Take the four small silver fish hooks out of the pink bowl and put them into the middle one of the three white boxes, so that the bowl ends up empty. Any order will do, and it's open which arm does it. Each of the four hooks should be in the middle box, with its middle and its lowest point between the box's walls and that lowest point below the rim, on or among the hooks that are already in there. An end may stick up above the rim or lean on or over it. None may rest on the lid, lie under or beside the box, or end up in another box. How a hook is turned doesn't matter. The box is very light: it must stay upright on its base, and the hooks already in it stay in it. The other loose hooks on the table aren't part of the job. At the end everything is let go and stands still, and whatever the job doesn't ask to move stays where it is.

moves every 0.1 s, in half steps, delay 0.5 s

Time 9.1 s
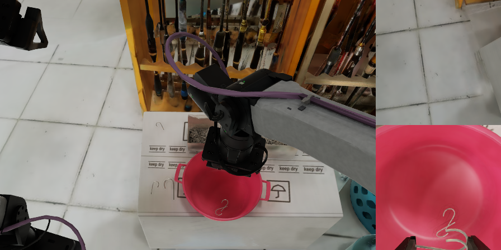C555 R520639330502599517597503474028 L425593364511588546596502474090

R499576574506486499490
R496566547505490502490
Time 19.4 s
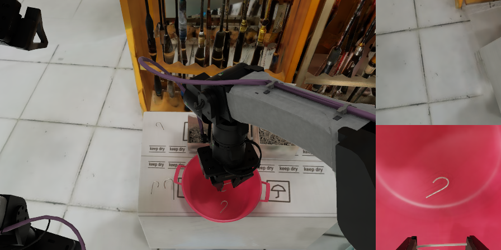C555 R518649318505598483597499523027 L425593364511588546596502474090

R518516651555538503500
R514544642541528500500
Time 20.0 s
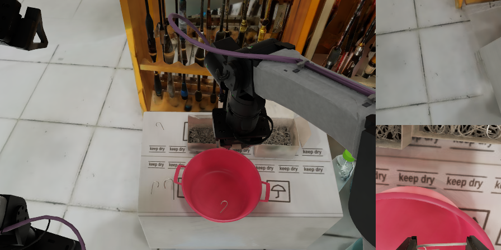C555 R525644343501599513600498501027 L425593364511588546596502474090

R492514523510502502500
R494514516506500499500
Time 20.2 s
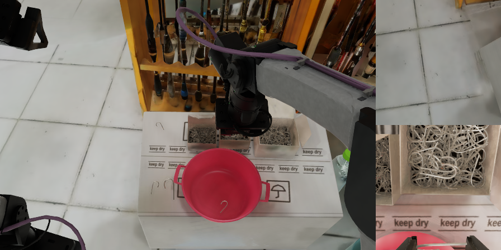C555 R526649352503598519600498495027 L425593364511588546596502474090

R496514510
R497516508504500498514
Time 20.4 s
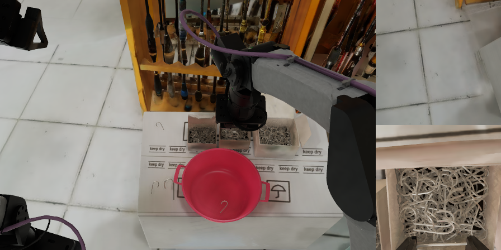C555 R527654358503598521600498492027 L425593364511588546596502474090

R497516508502500499511
R498516505502500499507
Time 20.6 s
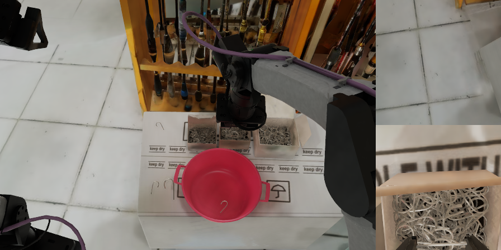C555 R527654359503597522600499492027 L425593364511588546596502474090

R498516501
R499510498
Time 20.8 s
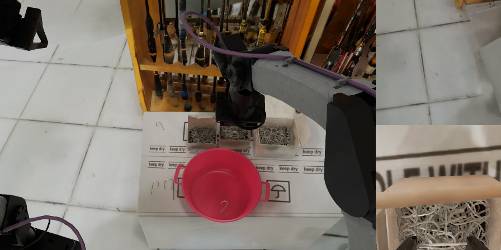C555 R527654359503597523600499492027 L425593364511588546596502474090

R499504498
R498502496
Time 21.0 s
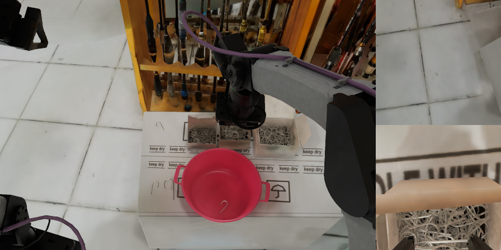C555 R527654360503597525600499492038 L425593364511588546596502474090

R498502496
R498502496
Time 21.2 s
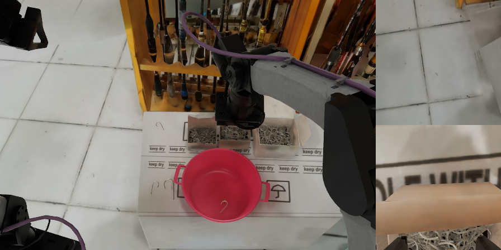C555 R527656361503597525600499492038 L425593364511588546596502474090

hold
hold
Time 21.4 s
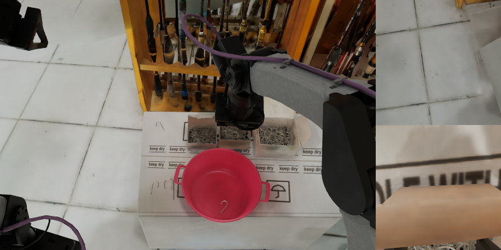C555 R527656361503597525600499492038 L425593364511588546596502474090

hold
hold
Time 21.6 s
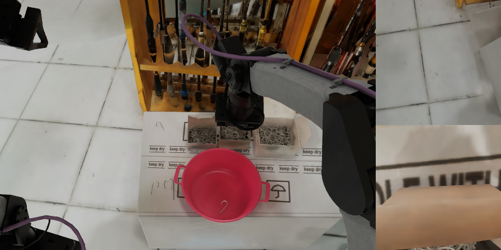C555 R527656361503597525600499492038 L425593364511588546596502474090

hold
R499482494
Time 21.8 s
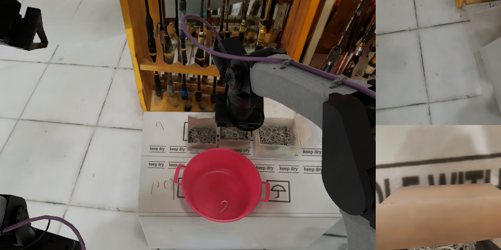C555 R527656360503597524600499492038 L425593364511588546596502474090

R498466490
R492444456496512502500
R484422426497522503500
R477418395497542508495
R477424375496556510495
R481454369492568512494
R486482369489576511500
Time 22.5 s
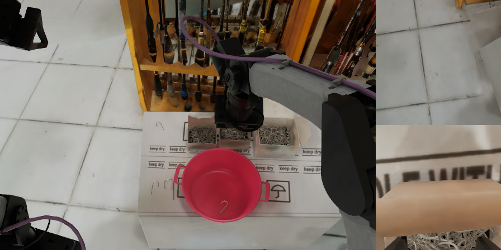C555 R527657358504597522600498492038 L425593364511588546596502474090

R488512375488578514500
R484526381492580517500
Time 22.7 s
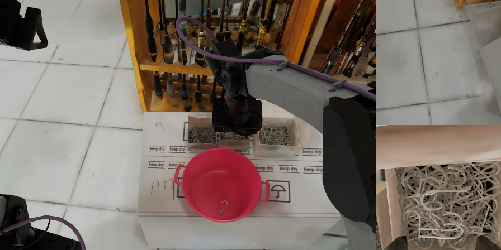C555 R524652351505598520599498486036 L425593364511588546596502474090

R484546405496568517500
R478558433503556518500
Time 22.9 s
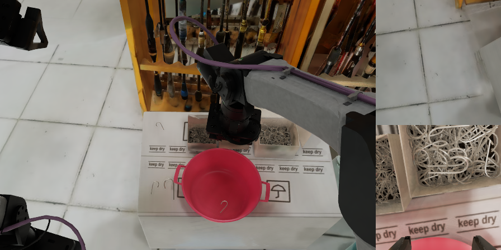C555 R521648341505598518596500474032 L425593364511588546596502474090

R479548470507538517500
R479532496509526516500
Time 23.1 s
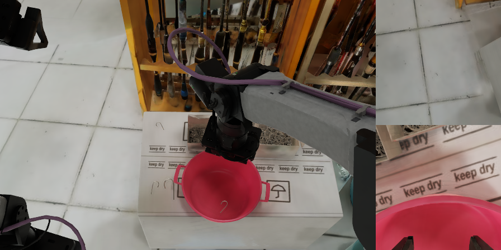C555 R520650330508599513591498458031 L425593364511588546596502474090

R479512513508516514500
R485508511504510509500
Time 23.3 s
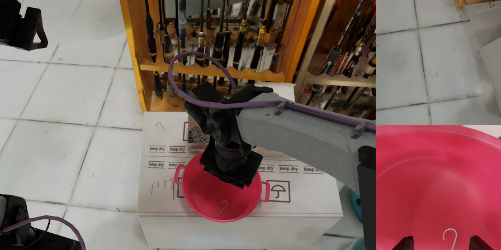C555 R520655319509599508583496444031 L425593364511588546596502474090

R492504501500506504500
R498504496
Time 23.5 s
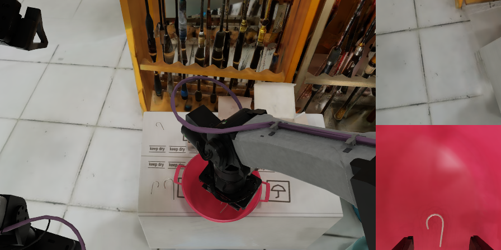C555 R520663314509599507576498435031 L425593364511588546596502474090

R499502494
R498500494
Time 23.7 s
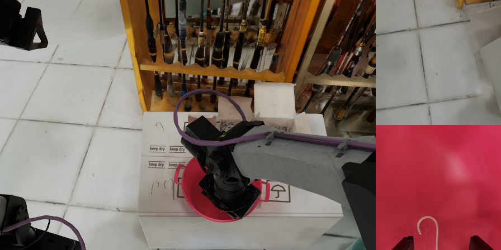C555 R519664315506599509574502433031 L425593364511588546596502474090

R499500494
R499500494
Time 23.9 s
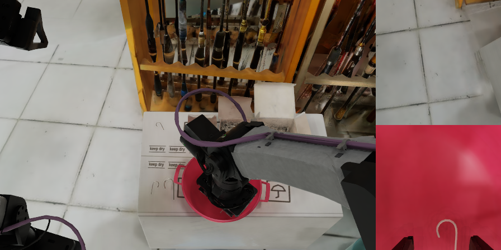C555 R518664316505599511573503432031 L425593364511588546596502474090

R499500494
R500500496
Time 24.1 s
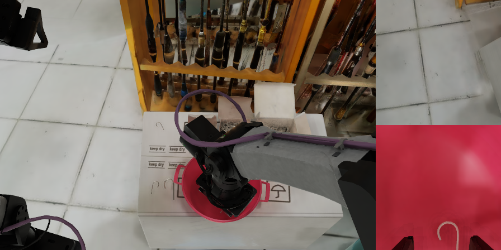C555 R518664316505599511573503432031 L425593364511588546596502474090

R502500495
R503500497
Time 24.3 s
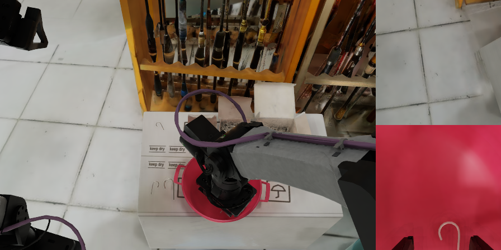C555 R518664316505599511573504432031 L425593364511588546596502474090

R503500497
hold
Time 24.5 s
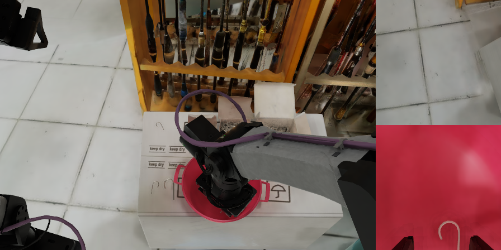C555 R517664316504599510572504431031 L425593364511588546596502474090

hold
hold
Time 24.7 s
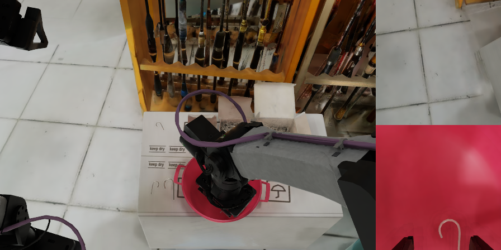C555 R517664316504599510572504431031 L425593364511588546596502474090

hold
R499500503
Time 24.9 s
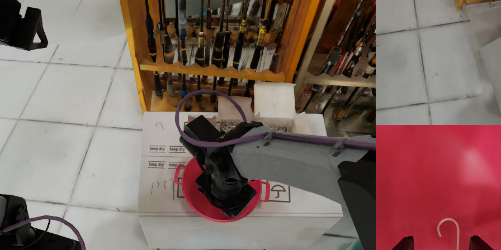C555 R517664315504599509572503431031 L425593364511588546596502474090

R497500503
R497504503
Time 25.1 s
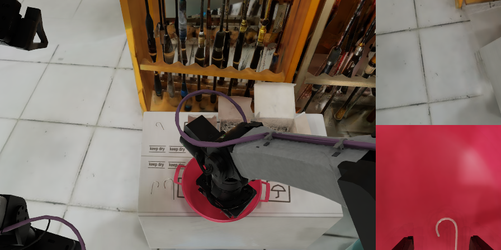C555 R518664315504599509572503431031 L425593364511588546596502474090

R499506503499500498500
R499508503
R501510502497500499500
R501510502497500499500
R500512500497500497500
R500512500
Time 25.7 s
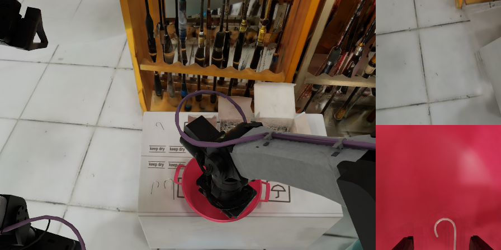C555 R518665315505600508572502431031 L425593364511588546596502474090

R500512500497500497500
R501510502
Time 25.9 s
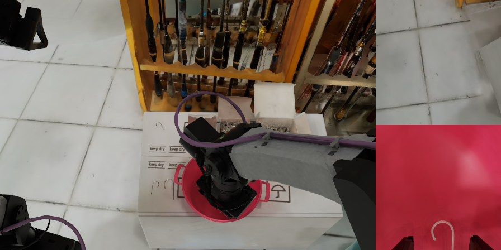C555 R518666315506600508572501431031 L425593364511588546596502474090

R502512499
R502512499
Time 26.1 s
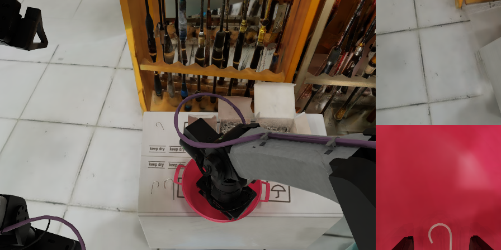C555 R518667314506600506572500431031 L425593364511588546596502474090

R502512499
R502514499497500497477
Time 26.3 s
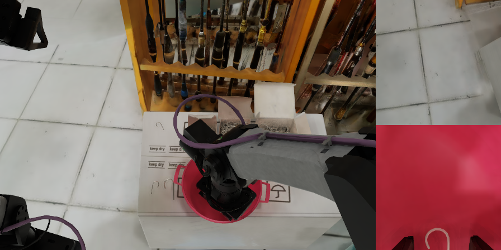C555 R518667314507600506572499431030 L425593364511588546596502474090

R502514499497500497477
R505512496497500497489
R507512495
R503504497499500498500
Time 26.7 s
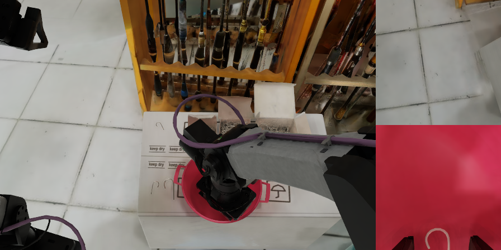C555 R518667315507600506572499431024 L425593364511588546596502474090

R500494500501500502500
R501476502
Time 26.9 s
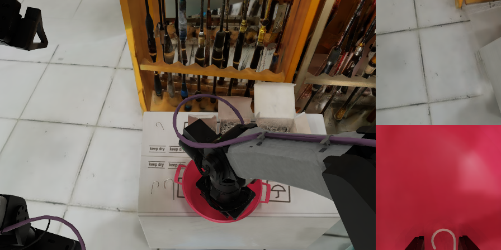C555 R518667315506600506572500431010 L425593364511588546596502474090

R502456504
R502420514
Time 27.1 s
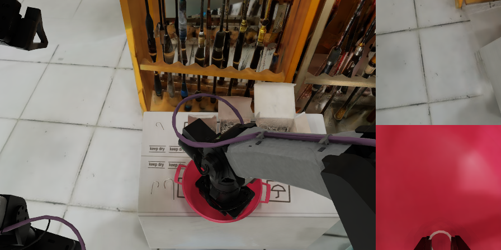C555 R518667315507600506572500431010 L425593364511588546596502474090

R501382528503500501500
R498380542506500504500
R504394540506498504500
R511428517
R510452504
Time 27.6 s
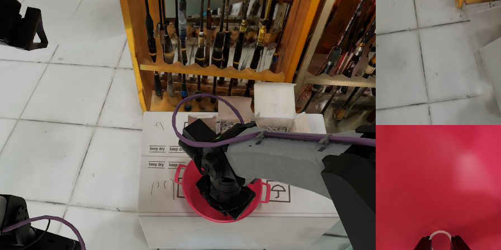C555 R518665314509600503572496431010 L425593364511588546596502474090

R505462502503496503500
R499464509506496504500
